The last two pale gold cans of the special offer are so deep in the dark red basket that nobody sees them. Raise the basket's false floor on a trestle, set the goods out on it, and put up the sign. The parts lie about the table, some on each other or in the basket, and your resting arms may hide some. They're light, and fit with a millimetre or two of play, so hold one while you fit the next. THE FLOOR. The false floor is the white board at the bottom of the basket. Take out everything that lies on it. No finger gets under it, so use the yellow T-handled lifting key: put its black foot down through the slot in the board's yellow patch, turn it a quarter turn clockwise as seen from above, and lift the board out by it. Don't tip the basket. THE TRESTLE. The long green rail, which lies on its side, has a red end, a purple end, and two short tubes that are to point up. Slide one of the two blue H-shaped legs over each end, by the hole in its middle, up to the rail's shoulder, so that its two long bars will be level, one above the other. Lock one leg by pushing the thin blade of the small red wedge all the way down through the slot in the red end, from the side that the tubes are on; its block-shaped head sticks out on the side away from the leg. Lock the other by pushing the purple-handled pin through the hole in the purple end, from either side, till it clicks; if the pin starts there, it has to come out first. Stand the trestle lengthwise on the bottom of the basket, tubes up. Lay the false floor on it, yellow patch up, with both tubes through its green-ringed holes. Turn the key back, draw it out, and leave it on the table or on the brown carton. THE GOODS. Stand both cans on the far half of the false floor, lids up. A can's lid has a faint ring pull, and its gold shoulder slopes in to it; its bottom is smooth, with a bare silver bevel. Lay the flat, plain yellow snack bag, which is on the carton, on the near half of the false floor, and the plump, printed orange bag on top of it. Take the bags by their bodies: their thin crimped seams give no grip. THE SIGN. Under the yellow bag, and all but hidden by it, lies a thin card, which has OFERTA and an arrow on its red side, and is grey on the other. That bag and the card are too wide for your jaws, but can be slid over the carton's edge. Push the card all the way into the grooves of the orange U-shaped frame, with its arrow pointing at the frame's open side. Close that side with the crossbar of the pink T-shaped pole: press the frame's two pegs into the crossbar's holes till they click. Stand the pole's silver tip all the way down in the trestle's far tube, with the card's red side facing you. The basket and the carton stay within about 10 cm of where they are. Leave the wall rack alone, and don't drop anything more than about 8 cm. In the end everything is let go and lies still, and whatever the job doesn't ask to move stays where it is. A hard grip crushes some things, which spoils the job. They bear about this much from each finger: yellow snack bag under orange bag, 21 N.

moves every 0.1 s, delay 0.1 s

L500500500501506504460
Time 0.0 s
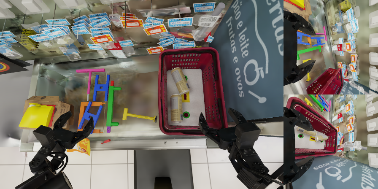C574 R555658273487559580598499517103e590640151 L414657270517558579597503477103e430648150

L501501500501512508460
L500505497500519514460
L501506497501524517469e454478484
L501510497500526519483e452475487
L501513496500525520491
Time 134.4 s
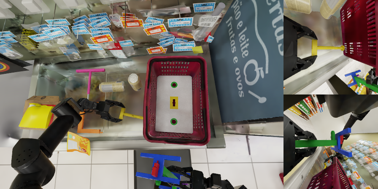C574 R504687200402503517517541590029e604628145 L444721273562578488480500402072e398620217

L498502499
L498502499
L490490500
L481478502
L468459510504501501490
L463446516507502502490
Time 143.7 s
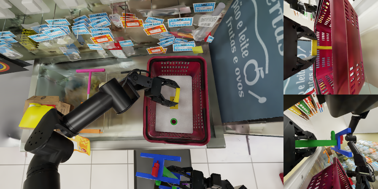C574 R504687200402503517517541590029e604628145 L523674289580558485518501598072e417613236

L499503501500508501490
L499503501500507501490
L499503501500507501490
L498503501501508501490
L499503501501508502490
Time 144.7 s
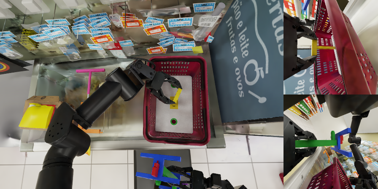C574 R504687200402503517517541590029e604628145 L523674288572558463546501589072e432612242

L499502502501504502490
L499502502
L499502502
L498502501
L498502501
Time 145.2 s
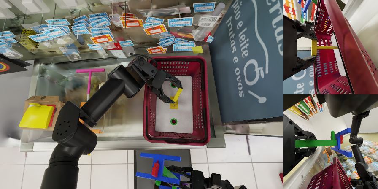C574 R504687200402503517517541590029e604628145 L523674288570559459550501587072e438611243

L498502501
L498502501
L498502501
L498502501
L498502501
L498502501
L498502501
L498502501
L498502501500500501524
L498502501500500501524
L499501501500500500521
L503496500500500499509
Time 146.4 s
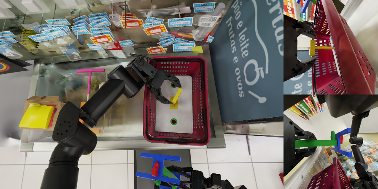C574 R504687200402503517517541590029e604628145 L522676289569560459550502587089e438611243

L502496500
L502497501
L500498502
L501498501
L501498500
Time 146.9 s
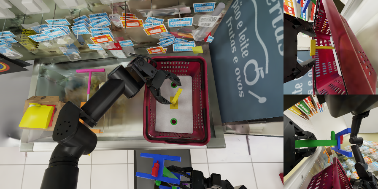C574 R504687200402503517517541590029e604628145 L522675289569560459550502587095e438611243

hold
hold
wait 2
L490492506
L481483512
L474473518501491492500
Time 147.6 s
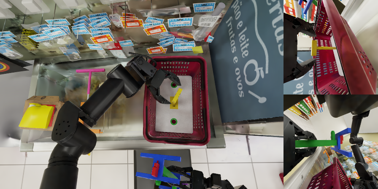C574 R504687200402503517517541590029e604628145 L520673289569559459550502586095e435611242

L473467518502482484500
L472472507498476484500
L479475496494475486500e428505465
L486479486491474489500e436500462
L488484482489473493500
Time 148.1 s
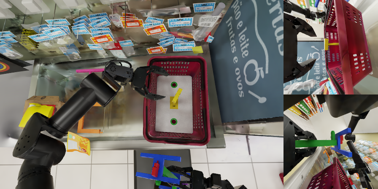C574 R504687200402503517517541590029e604628145 L512655295592538489514496599095e408611232

L490492479487473499500
L492496479485474503500
L495499481485476506500
L496502484486478508500
L499505487488481510500
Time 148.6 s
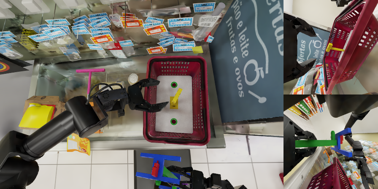C574 R504687200402503517517541590029e604628145 L509652288587542526464520591095e391608219

L500507490489483512500
L504506493490485512500
L507505496491487512500
L510508498491488513500
L512509501492489515500
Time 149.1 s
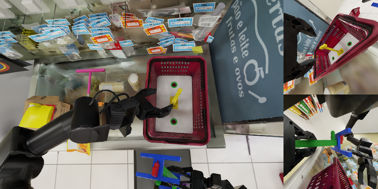C574 R504687200402503517517541590029e604628145 L508657284564566538432525569095e396608224

L517512502492490517500
L522513504491490519500e559500535
L527511505491493521500e569493535
L531509505492495521500
L522504505495497516500
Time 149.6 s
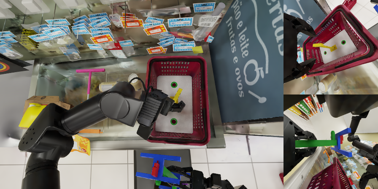C574 R504687200402503517517541590029e604628145 L515664286530590533415509551095e420607240

L513501503497499511500
L504500503499499506500
L502500501
hold
hold
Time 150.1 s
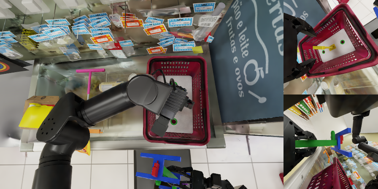C574 R504687200402503517517541590029e604628145 L520664287517594530413500549095e435602246

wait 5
L501505501500500500460
L501509502501500499460
L502513502501500499460
L501514501500500499472
L501513502500500500485
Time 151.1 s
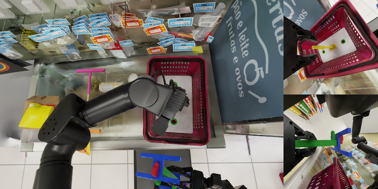C574 R504687200402503517517541590029e604628145 L520668289518593531413500549053e435604246

L502513502500500500492
L503511501
L503510501
L503509502e503497501
L502510501e503496502
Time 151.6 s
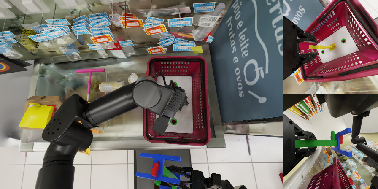C574 R504687200402503517517541590029e604628145 L521673290518593531413500549042e436605245

L500504502
hold
L501499501
hold
hold
L501499501500500500460
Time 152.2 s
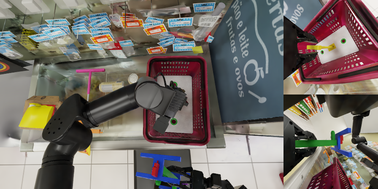C574 R504687200402503517517541590029e604628145 L521675290518593531413500549042e437604246

L500499501500500500460
L500500500500500500469
L500500500500500500482
L500500500500500500482
L500500500500500500482
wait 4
L500500500500508500490
L500500499500516500490
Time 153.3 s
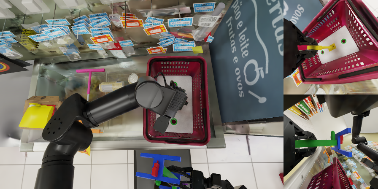C574 R504687200402503517517541590029e604628145 L522675290519593531414500551018e437604246

L500500500500518501490
L500500500500518501490
L500500501500517501490
L499500500500517501490
L499500499500518501490
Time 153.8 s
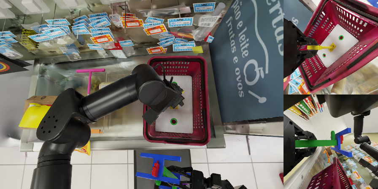C574 R504687200402503517517541590029e604628145 L522675290527593523435500576018e438597248

L499500499500518501490
L499500499501518501490
L499500498501518501490
L499500499501518501490
L498500500500518501490
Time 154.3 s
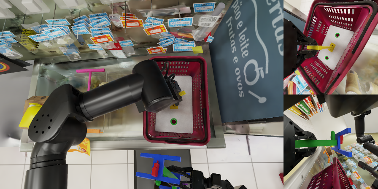C574 R504687200402503517517541590029e604628145 L522675290533593514463500593018e439590250

L498500500500518501490
L498500500501518501490
L498500499501518501490
L498500500501518501490
L498500500500510500490
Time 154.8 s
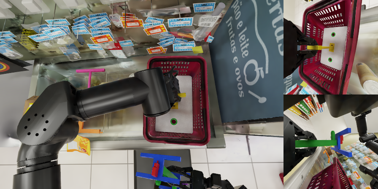C574 R504687200402503517517541590029e604628145 L523675289535593502496499600018e439583250

L498500501
L498500501
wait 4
L498488501
L498475501
L500456502
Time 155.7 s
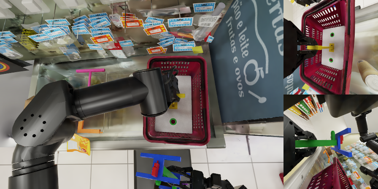C574 R504687200402503517517541590029e604628145 L521673289535594500501500600018e438579250

L503442503
L504436504
L504436504
L504436503
L504436504
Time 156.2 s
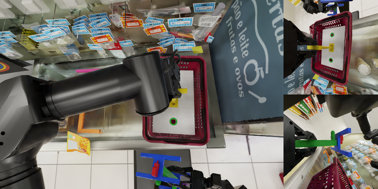C574 R504687200402503517517541590029e604628145 L520648288534594499501501600018e436565249

L504436503e502471493
L505437503e504471492
L503448501
L499459500
L483469495
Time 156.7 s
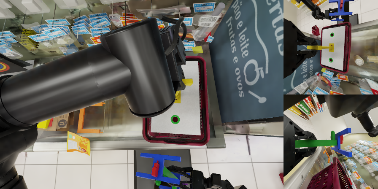C574 R504687200402503517517541590029e604628145 L519622289535594499501500600018e435551245

L471474491
L458480488
L453484487
L449490486
L447494487
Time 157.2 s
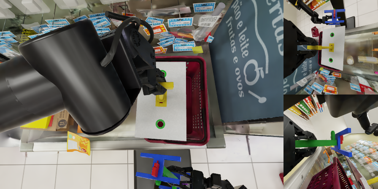C574 R504687200402503517517541590029e604628145 L501613282535594499502500600018e418547238

L447497488
L447499489
L447502489
L447504489
L448507489500500500490
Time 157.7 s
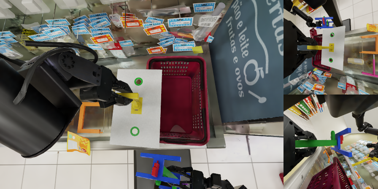C574 R504687200402503517517541590029e604628145 L473615275535594499502500600018e395550224

L449509489
L451515489
L453520488
L467525487
L480528488
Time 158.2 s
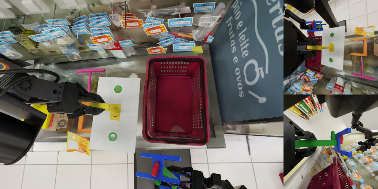C574 R504687200402503517517541590029e604628145 L449623268534594499502500600018e379560206

L494536484
L502545480
L507549475
L507550474
L505552478
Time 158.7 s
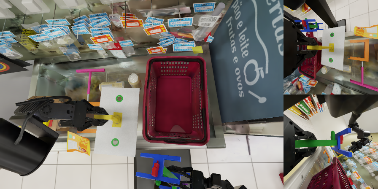C574 R504687200402503517517541590029e604628145 L447644260534594501501499600018e374570200

L503554481
L502551488e500520502
L501548491e502518506
L502538495
L502529495
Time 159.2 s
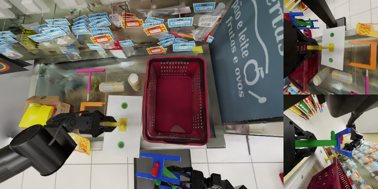C574 R504687200402503517517541590029e604628145 L447668255534594500501499600018e373577199

L502516498
L501509499
L503505500
L503504501
L503502501
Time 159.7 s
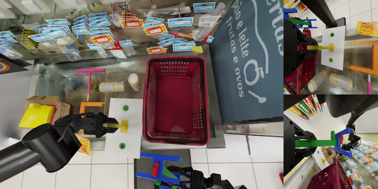C574 R504687200402503517517541590029e604628145 L447675254534594499501500600018e374579201

L502501500
hold
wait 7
L500500500500500500522
L500500500500500500522
L500500500499500500519
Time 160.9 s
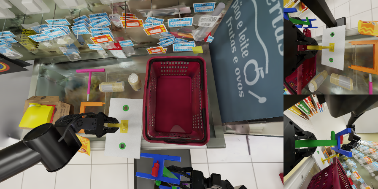C574 R504688200402503517517541590029e604628145 L448676254535594500502500600026e374579202

L500500500499500500508
hold
hold
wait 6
R504487504497504502490 L495486501500500500505
R507473507494508504490 L489472501500500500505
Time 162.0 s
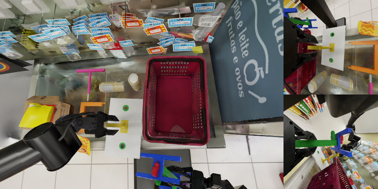C574 R504687201402502519518542589029e605627145 L448675254535594498502502600039e374579201

R510457515490512505490 L489461509502498498500
R511448522486514505490 L493457513501496496500
R510448533485515507490 L509455515496489491500
R508454540485517508490 L523455517492482487500
R508466550485520509490 L529460510493481488500
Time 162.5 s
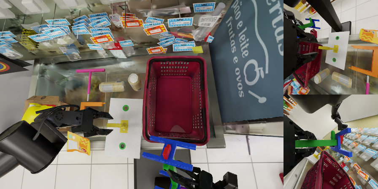C574 R509665215410501543534563570029e613614141 L448656256545589496491509599043e372576196

R507475555486521509490 L531467502494481489500
R510483554488521509490 L531473494495482491500
R513485551490520510490 L530477492496483493500
R511490533492515507490 L530479489496485495500
R506491517496509504490 L530481488496485497500
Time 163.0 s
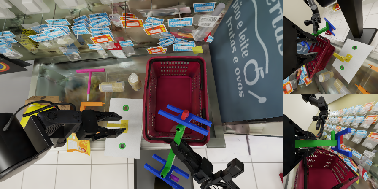C574 R514657241431504573543582537029e609616137 L465641254561579504461525589043e373573199

R502495506498504502490 L533482488496486499500
R500498502 L535483487496487499500e507499516
L540484487495487502500e513497527
L545488484493486504500
L554491486491487509500
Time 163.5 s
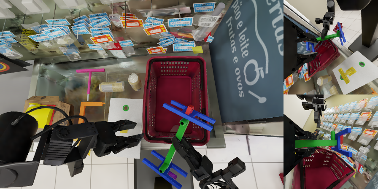C574 R515655244436504577543585532029e607617136 L485632248559579515438533571043e379569209

L559494488489488513500
L558504495488493516500
L552514500488495519500e582486560
L537525502491497516500e566503543
L527531497492499510500
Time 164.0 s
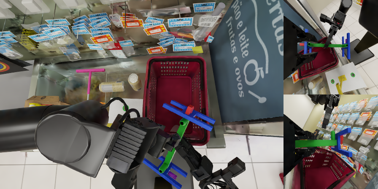C574 R515655244436504577543585532029e607617136 L511632247535593506418528550043e406560237

L513529498496499505500
L507524499
L502514498
L499506498
hold
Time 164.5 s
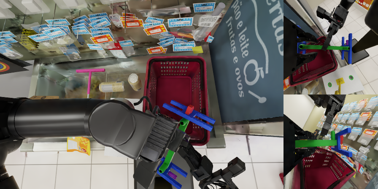C574 R515655244436504577543585532029e607617136 L517642247530595502416525548043e418564244

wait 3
L504512500501501502500
L509523500503501503500
L509525498502501503500
L506521497
L504515499
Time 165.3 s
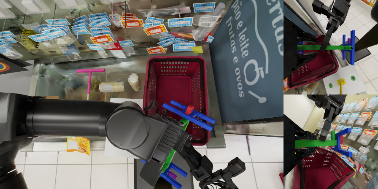C574 R515655244436504577543585532029e607617136 L519650247527596504416521549043e422567246

L503511499
L502509500
L502509500e501510502
L501505500e500509501
L502501499
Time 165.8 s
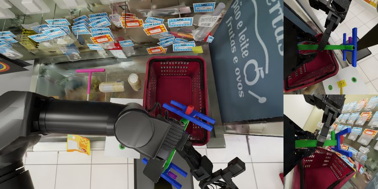C574 R515655244436504577543585532029e607617136 L520655247526596504416521549043e424570247

hold
hold
hold
L500499501500500500460
L500500501500500500460
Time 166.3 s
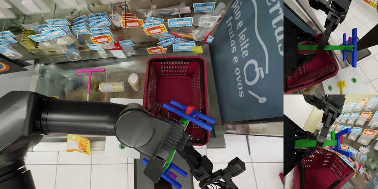C574 R515655244436504577543585532029e607617136 L521655247526596504416521549038e424571247

L500500500500500500467
L500500501500500500478
L500500501500500500478
L500500501500500500478
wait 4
R500500500500500500520
R500500500500500500520
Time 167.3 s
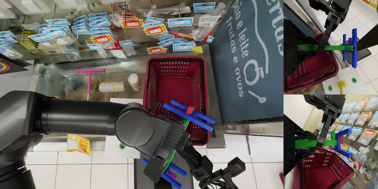C574 R515655244436504577543585532029e607617136 L521655247526596504416521549022e424571247

R500500500500500500517
R501503499500500500507 L500500498
R501503499 L500500498
R501503500
hold
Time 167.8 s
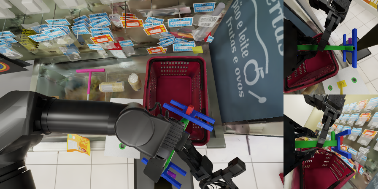C574 R515655244436503576542585532047e607616135 L521655247526596504416521549022e424571247

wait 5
R508499490
R515499480
R525500468501500496500 L497498509495498500490
R531500462503501492500 L493496518490496500490
R536500467506502483500 L488485533483492500490
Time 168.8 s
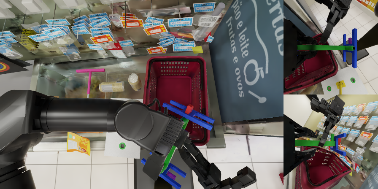C574 R523654236436502577545582535047e610608132 L520655248526596499415524547022e424571247

R541501474510503476500 L485475540477489499490
R544503486512503474500 L488468542475485496490
R546508494511503474500 L489465536474483495490
R544508503512503474500 L491467527475481493490e497519500
R541510508513504474500 L493470523476480491490e489522498
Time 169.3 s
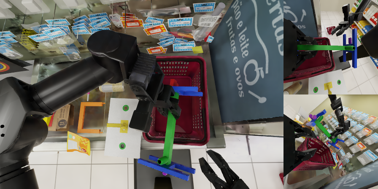C574 R544654228443511581575547546047e612592127 L513640264537586465411544512022e424573248

R536507511512505477500 L495472516476479488490
R533503513511505479500 L495474515477478489490
R522499510508504485500 L495477512478478489490
R513498507506503490500 L496479510479478488490
R505498503503501495500 L497482507480476488490
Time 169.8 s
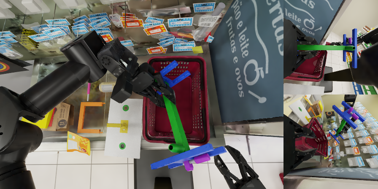C574 R558657233453513587588510546047e607594122 L511625272569557456428555458022e413581243

R503499502 L498484506481475489490
L498485504481476490490e459511473
L499486504481475490490e461512471
L500488502482474490490
L500491501483475491490
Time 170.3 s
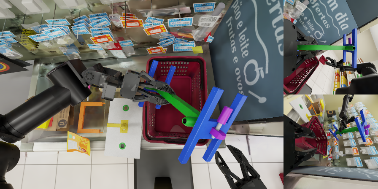C574 R559656234454513588589506546047e606594121 L512619276594529481469543415022e395585231

L501494500483475492490
L502497500482475494490
L503499498482475496490
L504500497483474497490e485506479
L505502496483475498490e491506486
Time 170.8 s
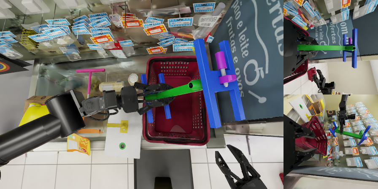C574 R559656234454513588589506546047e606594121 L513618280595519523520514403022e383586219

L507503496482475498490
L508508496482476501490
L510508495482477503490
L512510495482478505490
L514510496482479506490
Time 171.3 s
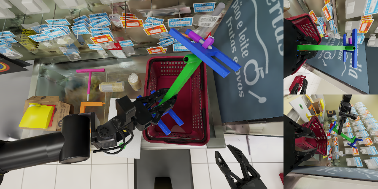C574 R559656234454513588589506546047e606594121 L513626281573537557566484426022e385587220

L515513497482480508490e539510538
L516515497482481509490e547512538
L517521497480482511490
L516525498480483513490
L516526501481484514490
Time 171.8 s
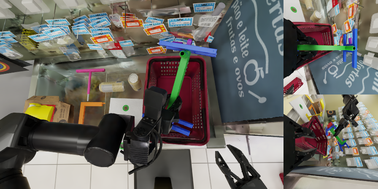C574 R559656234454513588589506546047e606594121 L515639280537572559592480466022e405590238

L514528501480485515490
L512529501482487515490
L510528503484489515490e553486514
L508523503491495509490e533484508
L505515506
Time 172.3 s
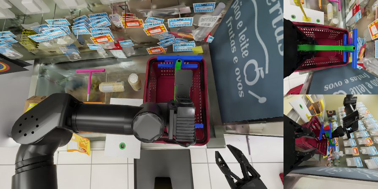C574 R559656234454513588589506546047e606594121 L519657279503594534600499494022e430589248

L502507504
L501502502e502496501
L503498501e502495501
L502497502
L503497502
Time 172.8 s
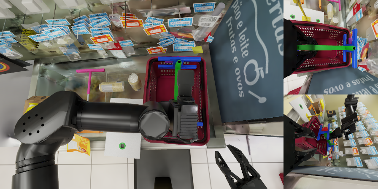C574 R559656234454513588589506546047e606594121 L519660280501594534600501494022e433587249

L502497502
L502497502
L501498501
hold
hold
